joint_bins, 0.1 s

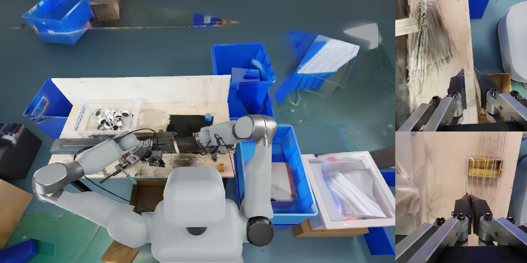R joints -118 -87 59 96 -99 36 31, 448 -101 58, 1 -14 -99, -100 -6 -1, 5. L joints -67 -26 115 -108 -51 15 52, 390 202 123, 0 -44 -90, -100 0 0, 12. Camera -157 -23 1263, 56 2 -83, 0 -100 -3

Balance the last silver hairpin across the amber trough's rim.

128 129 126 130 128 129 126 11 128 128 128 128 128 128 128 28
